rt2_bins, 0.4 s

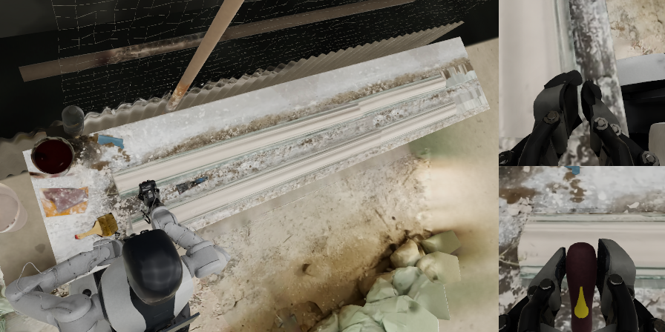R 391 -180 112, 86 1 -51, 0 -100 -1, 29. L 141 -104 40, -10 -77 -63, -99 12 1, 0. Camera 210 155 1956, 5 -43 -90, -36 -85 39

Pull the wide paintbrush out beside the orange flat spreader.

0 142 128 128 128 128 128 255 128 128 128 128 128 128 255
